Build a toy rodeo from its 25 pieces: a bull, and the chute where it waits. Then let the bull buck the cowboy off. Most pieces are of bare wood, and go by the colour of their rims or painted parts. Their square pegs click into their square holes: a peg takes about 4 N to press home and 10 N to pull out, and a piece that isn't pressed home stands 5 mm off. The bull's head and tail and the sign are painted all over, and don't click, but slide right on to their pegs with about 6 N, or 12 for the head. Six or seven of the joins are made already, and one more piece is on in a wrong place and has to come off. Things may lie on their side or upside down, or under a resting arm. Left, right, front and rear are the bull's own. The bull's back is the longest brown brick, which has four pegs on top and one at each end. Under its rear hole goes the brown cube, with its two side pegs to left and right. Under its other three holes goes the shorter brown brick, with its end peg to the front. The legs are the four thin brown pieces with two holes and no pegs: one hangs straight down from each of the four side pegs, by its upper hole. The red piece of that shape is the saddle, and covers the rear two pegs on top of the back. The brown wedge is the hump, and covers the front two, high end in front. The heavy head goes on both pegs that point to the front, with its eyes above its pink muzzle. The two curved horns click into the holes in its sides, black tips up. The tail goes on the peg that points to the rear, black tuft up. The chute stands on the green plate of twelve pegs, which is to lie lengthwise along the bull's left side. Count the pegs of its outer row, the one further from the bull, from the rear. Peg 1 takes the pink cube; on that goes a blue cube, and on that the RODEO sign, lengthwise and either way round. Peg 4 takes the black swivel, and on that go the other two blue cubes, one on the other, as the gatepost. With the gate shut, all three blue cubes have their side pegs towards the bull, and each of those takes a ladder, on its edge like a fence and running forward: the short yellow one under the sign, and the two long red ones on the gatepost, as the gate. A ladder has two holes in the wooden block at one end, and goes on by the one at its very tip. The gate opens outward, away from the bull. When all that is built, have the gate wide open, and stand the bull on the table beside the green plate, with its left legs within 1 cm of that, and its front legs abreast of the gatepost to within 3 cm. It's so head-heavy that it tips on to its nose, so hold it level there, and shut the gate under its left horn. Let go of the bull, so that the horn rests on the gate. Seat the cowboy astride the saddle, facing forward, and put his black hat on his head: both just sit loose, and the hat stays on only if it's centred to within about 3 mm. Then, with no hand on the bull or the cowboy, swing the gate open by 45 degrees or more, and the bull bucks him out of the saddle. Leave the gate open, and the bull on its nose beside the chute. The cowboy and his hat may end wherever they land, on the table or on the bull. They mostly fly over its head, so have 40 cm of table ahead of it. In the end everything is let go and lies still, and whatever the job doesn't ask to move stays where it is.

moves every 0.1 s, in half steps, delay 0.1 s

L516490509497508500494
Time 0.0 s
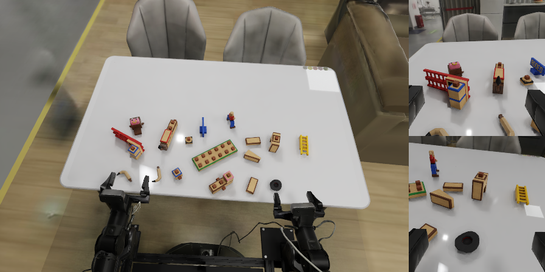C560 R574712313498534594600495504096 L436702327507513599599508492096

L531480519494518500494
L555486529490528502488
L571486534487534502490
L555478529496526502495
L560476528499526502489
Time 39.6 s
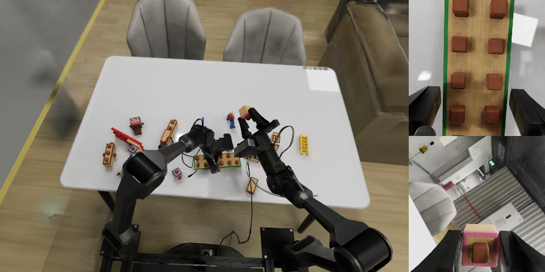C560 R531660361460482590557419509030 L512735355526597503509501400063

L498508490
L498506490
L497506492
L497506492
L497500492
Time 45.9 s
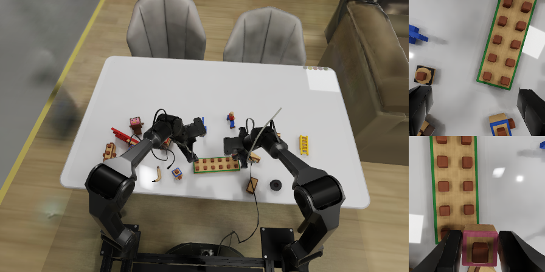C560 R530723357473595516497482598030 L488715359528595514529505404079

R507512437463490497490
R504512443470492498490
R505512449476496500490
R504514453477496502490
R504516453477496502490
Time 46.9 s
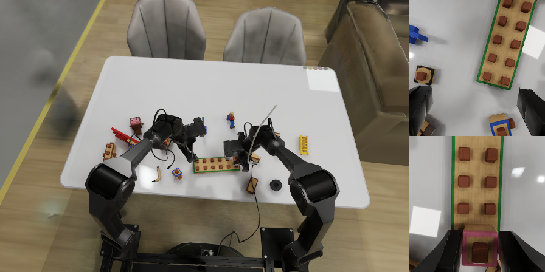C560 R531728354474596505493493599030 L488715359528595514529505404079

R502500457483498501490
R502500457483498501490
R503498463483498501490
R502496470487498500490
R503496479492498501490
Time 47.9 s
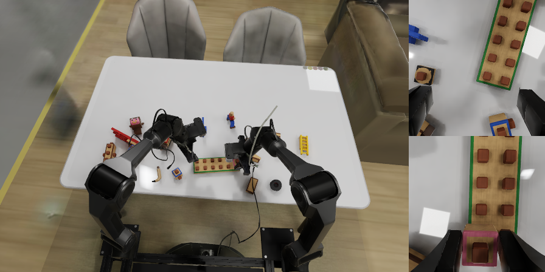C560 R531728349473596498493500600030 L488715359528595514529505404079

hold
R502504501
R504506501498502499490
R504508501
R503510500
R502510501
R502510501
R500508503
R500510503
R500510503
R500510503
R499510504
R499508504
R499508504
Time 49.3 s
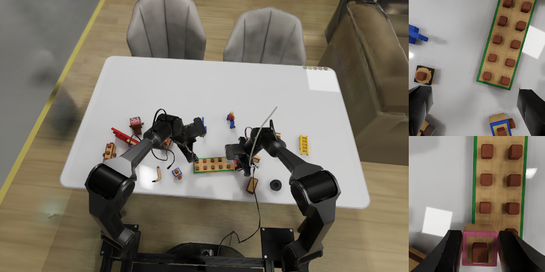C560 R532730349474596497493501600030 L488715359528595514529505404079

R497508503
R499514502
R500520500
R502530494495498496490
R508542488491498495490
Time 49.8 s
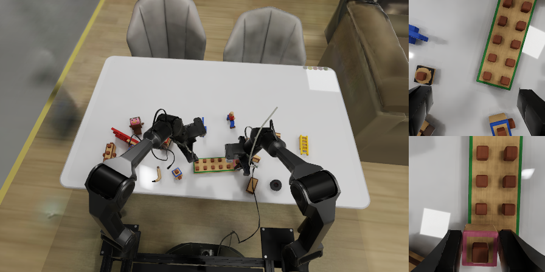C560 R531731350473596499494500600030 L488715359528595514529505404079

R508546478487498491490
R511550472486498488490
R512544474485498490490
R514542478484498491490
R515542476484498494490
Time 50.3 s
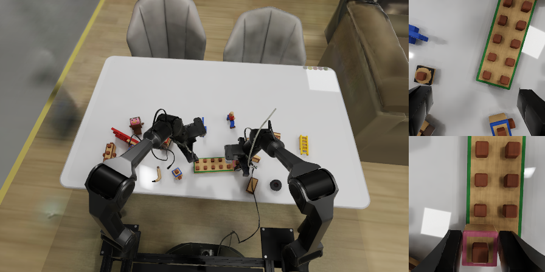C560 R531732350474596498494500600030 L488715359528595514529505404079

R514542475485496495490
R514542475488496495490
R514542475488496495490
R506520487495498496490
R500500497500498497490
R500498497
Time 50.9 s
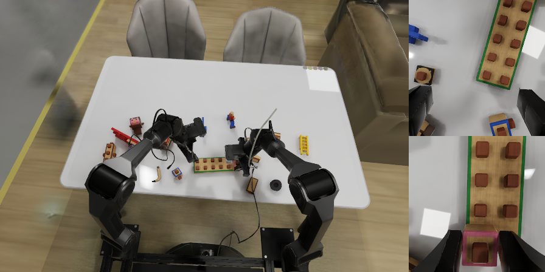C560 R531732350473596498493500600030 L488715359528595514529505404079

R500494497498498499490
R500494500
R498496499
R498496499
R500496500
R498496499
R498496499
R498496499
R498496499
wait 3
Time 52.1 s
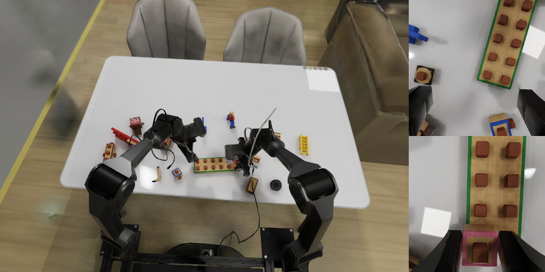C560 R532732350474596498493501600030 L488715359528595514529505404079

hold
R500498500502500501514
R500498500502500501512
R500498500502500501510
hold
hold
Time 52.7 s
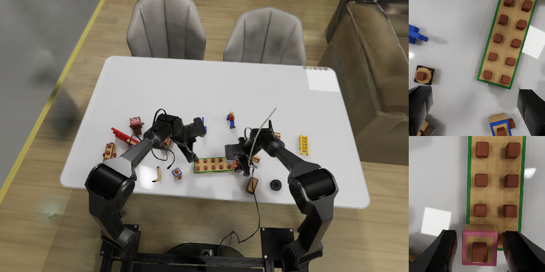C560 R532732350474596498493501600041 L488715359528595514529505404079

hold
R503488500 L489504528500506503477
R508476499498500499500 L479508556500512503477
R508466499 L469516573499516504461
R511462499 L463520577497520503472
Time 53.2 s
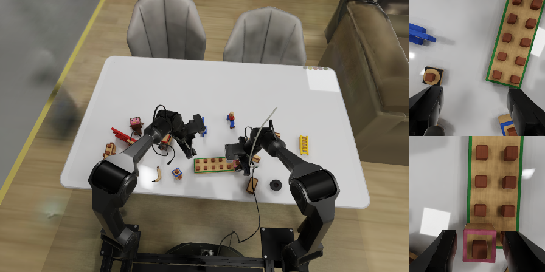C560 R531730350473596498493500600041 L486716365527595513526506404052

R513470500 L473516556497516500485
R517470502 L478512547498514499492
R517470502 L482508542501512498493
R516472503 L486504535501510498500
R513482503 L484506528500508497500
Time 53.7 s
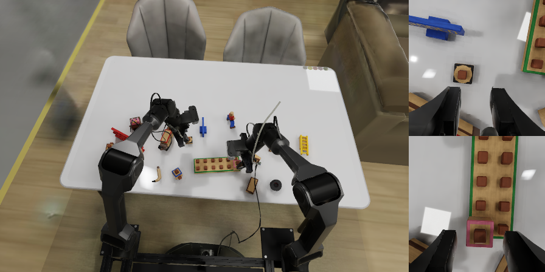C560 R533723350473596498492500600041 L480720377526596510517506402024

R510492501 L486506520497508497500
R509496502 L488506514497508497500
R509498502 L492502509497508497500
R509498502 L499502502497506497500
R509498502 L501502498497504497500
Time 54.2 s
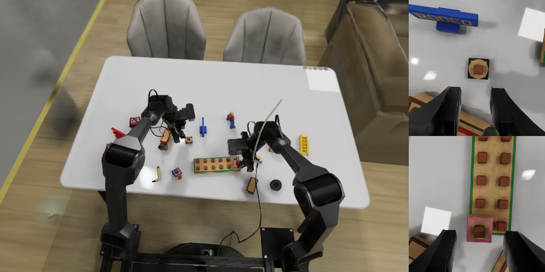C560 R533722350473596498492500600041 L477724383526596508512505401024

R506500502 L505504497
L507506495
L507502495498502496500
L507498492
L505494494
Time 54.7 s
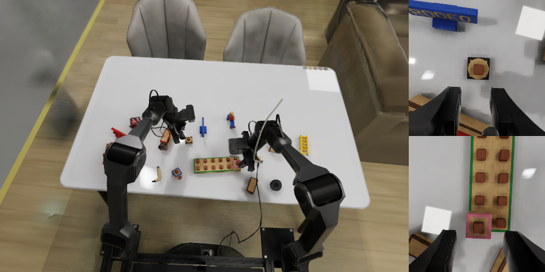C560 R534721350474596498492501600041 L477726383525597506511503401024

L505492494
L505492494
L505492494
L504492495
L501494496
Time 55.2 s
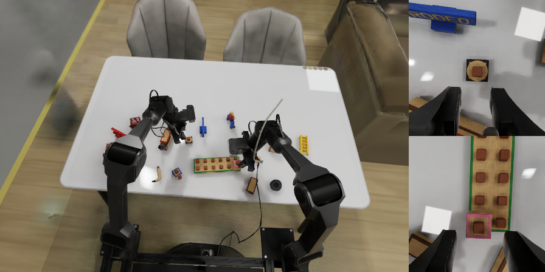C560 R534721350474596498492501600041 L477727382526596505510503401024

L501494496
L500494497
L498494499
L500496500
hold
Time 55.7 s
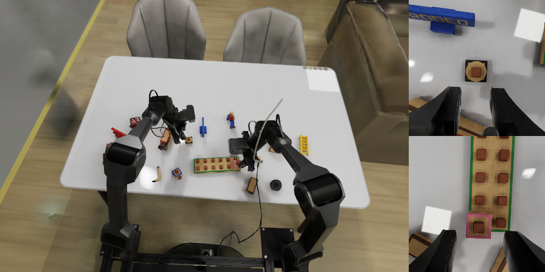C560 R534721350474596497492501600041 L477726382527596506510503401024

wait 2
L497488500
L494478500
L496486502
L500496503
L503508503
L505512504
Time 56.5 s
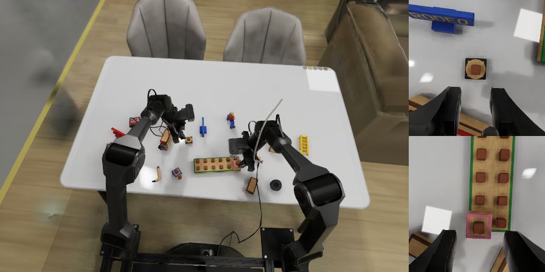C560 R534722350474596497492501600041 L477724382527596505510503401024

L504510501
L503508503
L503508503
L503508503
L503508503
L503508503
L502506501
L502506501
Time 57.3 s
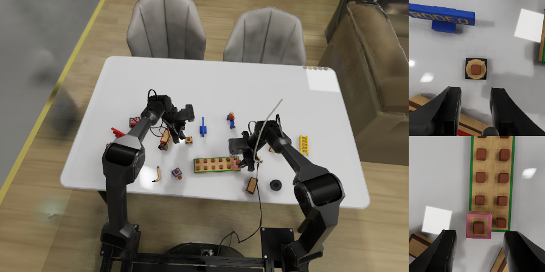C560 R534722350474596497492501600041 L477725382527596506511503401024

L500506500
L500504500
hold
hold
hold
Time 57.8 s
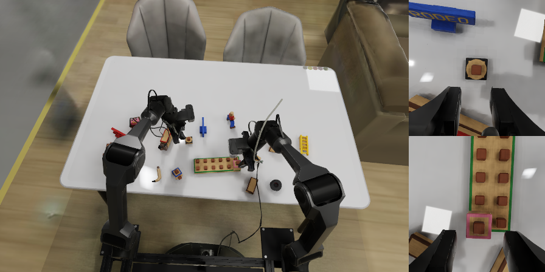C560 R534722350474596497492501600041 L477726382527596506511503401024

hold
L507518501496498502500
L511532502495498503500
L511530502495500503500
L512526505
L509518508
L508516507
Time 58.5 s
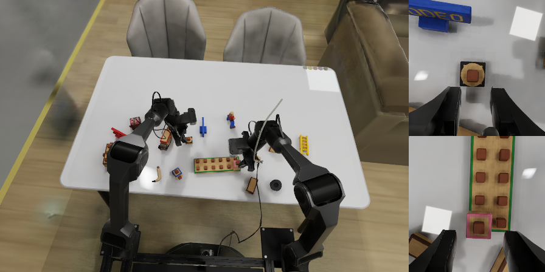C560 R534722350474596497492501600041 L478732382526597502511499401024

L506510505
L506510502
L506512500
L506516500
L505518497
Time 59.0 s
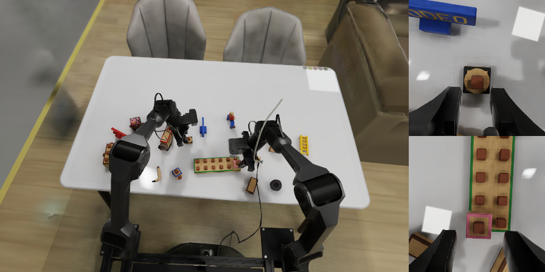C560 R534722350474596497492501600041 L479735383526597503511500401024

L505516497
L504508498
L504504498
L503500497500500500476
L503498497500500500476
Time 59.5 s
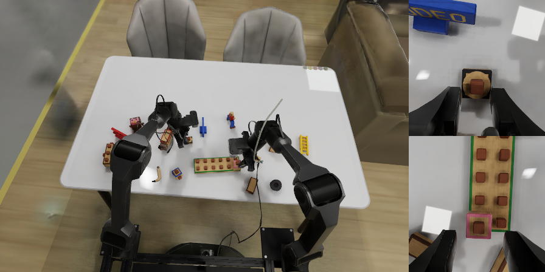C560 R534722350474596497492501600041 L480737383526597503511500401018

L503498497500500500488
L501498498500500500488
L501498498500500500488
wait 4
R522486495503508500500 L501482498
R545472494506516500500 L500464500
R566458488508524499500 L501448508504498498490
R574454484508528499500 L501434520510498498490
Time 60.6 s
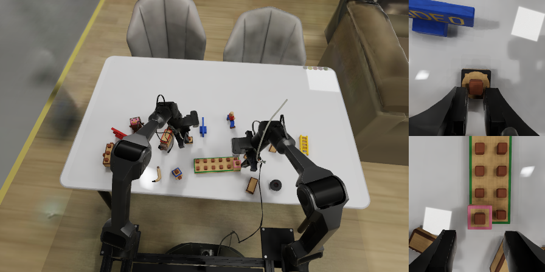C560 R538719350474597500498499600041 L480736382526597502511499401012

R563462483508524499500 L499440523513498498490
R537480487504514498500 L503428515515496497490
R516494490 L506416508517496496490
R505502494 L503430505514498496490
R502504494 L518454482506500500490
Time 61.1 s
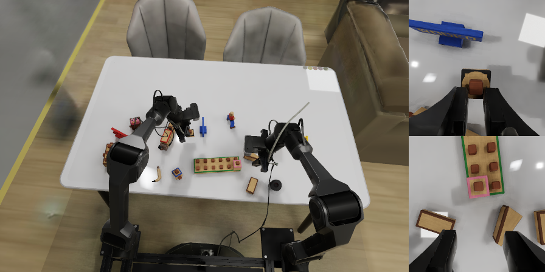C560 R547713348475596508509495599041 L482723384529595511514507401012

R504504495 L532474459499502502490
R503502497 L545484441496504502490
L549492434495504503490
L546496434495504503490
L546500437
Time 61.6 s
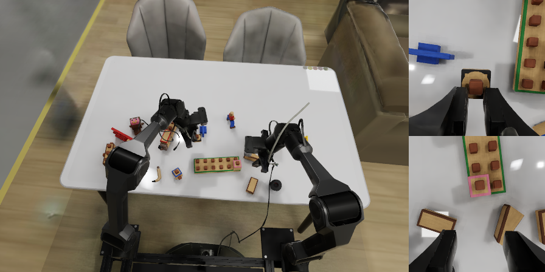C560 R547713348475597507510495599041 L491720374529596506511503401012

L545502438497502503490
L547506440
L539506449500502503490
L533508452
L528508458502502501490
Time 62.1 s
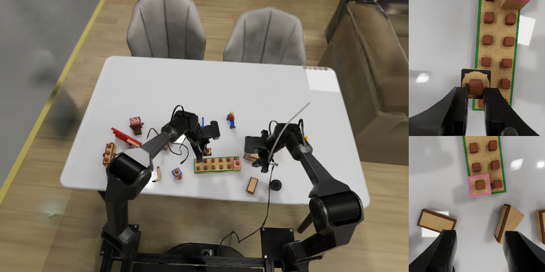C560 R547713347475597507510495599041 L501722358527596501509499400012

L523508467
L518510473
L514512480
L510512485
L508510491503500503490
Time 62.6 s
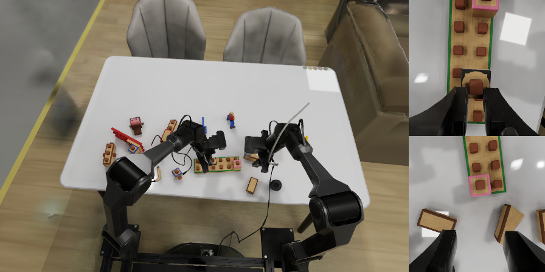C560 R547713347475597507510495599041 L505724350527596500508498400012

L504510498
L500514506
L498518509
L498520509
L499522510
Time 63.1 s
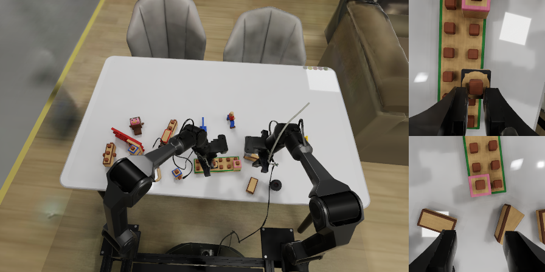C560 R547713347475597507510495599041 L506726348527596500508498400012

L499516510
L499514510
L498512509
L498512509
L497510510
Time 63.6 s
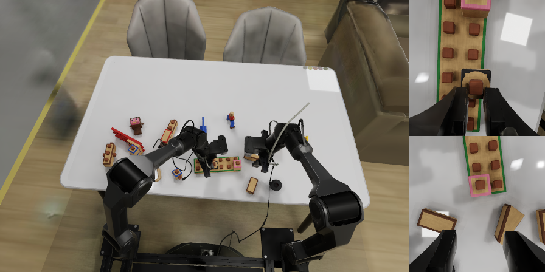C560 R547713347475597507510495599041 L506727347527596501508499400012

L498510511
L498508509
L498506509
L499502507
L500498506
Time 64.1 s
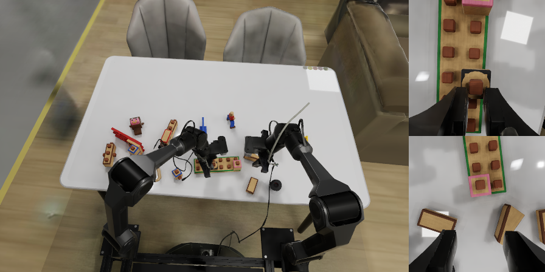C560 R547713347475597507510495599041 L506728348526597501508499400012

L500496506
L500496503
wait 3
L500504500
L500510500
L500512500
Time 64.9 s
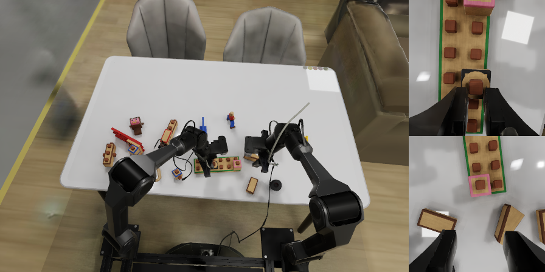C560 R547713347475597507510495599041 L506728348526597502508500400012

L498514499
L497514497
L497512495
L497510495
L497510495
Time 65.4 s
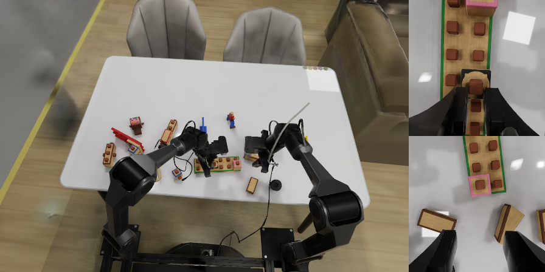C560 R547713347475597507510495599041 L507729349526596503507501400012

L497510495
L497510495
L498510496
L500508497
L501508498
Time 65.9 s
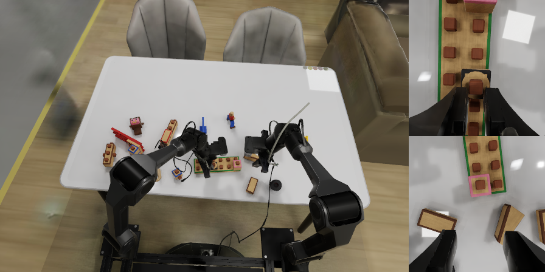C560 R547713347475597507510495599041 L506731349526597502507500400012

L501506498
L501512498
L500516497499502502490
L495528493496502505490
L489538488492502506490
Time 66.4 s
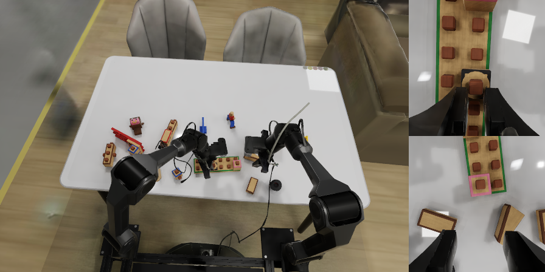C560 R547713347475597507510495599041 L506732349526597502507500400012

L479550482488502508490
L470562477484502510490
L473554477482500511490
L474552478481498513490
L477550475483496517490
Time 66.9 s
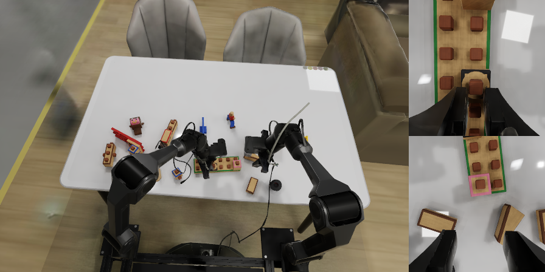C560 R547713347475597507510495599041 L506733349527596501504500400012

L478550473485496521490
L480550475489494519490
L477550478493496518490
L476550476492498512490
L474550475491500508490
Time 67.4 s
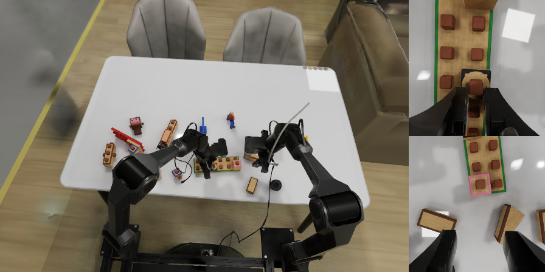C560 R547713347475597507510495599041 L506733349525597502508500400012

L474552478488502508490
L472552481484502510490
L488524490490504505490
L503496500499502502490
L503494500
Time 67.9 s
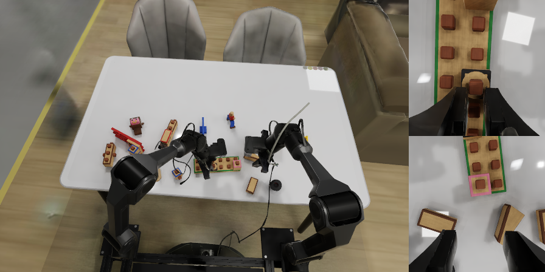C560 R547713347475597507510495599041 L506733349527596502507500400012

L503492500500500503490
L502492501
L502494501
L502494501
L503494500
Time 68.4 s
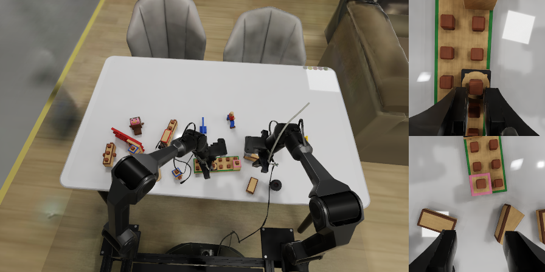C560 R547713347475597507510495599041 L506733349526597502508500400012

L503494500
L503494500
L503494500
L503494500
L503496500
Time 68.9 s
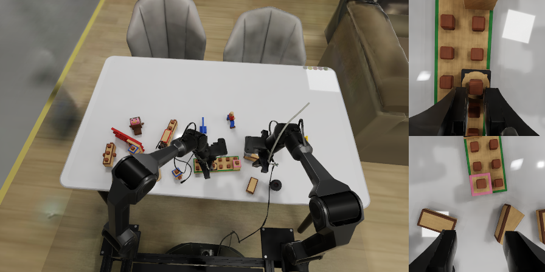C560 R547713347475597507510495599041 L506733349525597502508500400012

L503496500
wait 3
L500498500501500498514
L500498500501500498512
L500498500501500498509
hold
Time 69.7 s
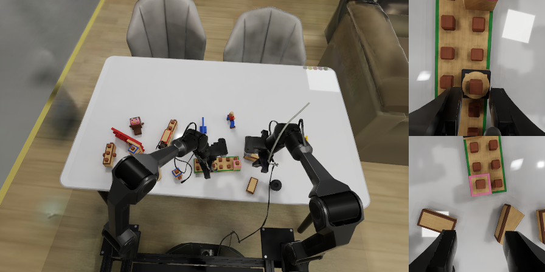C560 R547713347475597507510495599041 L506733349525597502507500400023

hold
hold
L493486499
L489470498499500502500
L476456498497496503500
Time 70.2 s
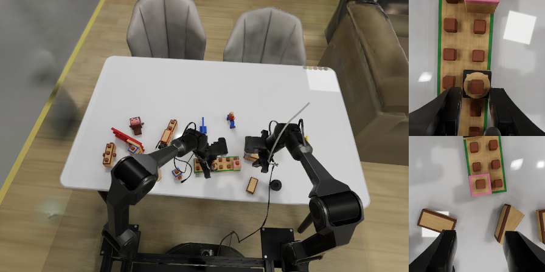C560 R547713347475597507510495599041 L507731349526596503507501400023

L465448501496494505500
L442450509496486505500
L424456514498478506500
L436472511498480506500
L426486503495478509508
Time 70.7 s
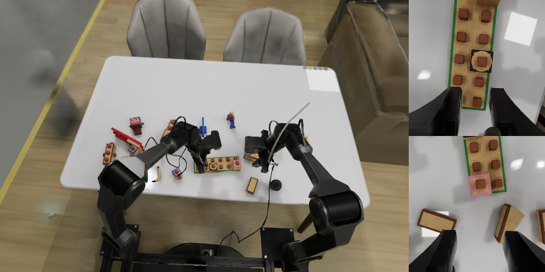C560 R547713347475597507510495599041 L497720351525597506516502401023

L418492501492474509508
L409492498492472509500
L405492500494468510500
L402496497492468512500
L406500496491468511500
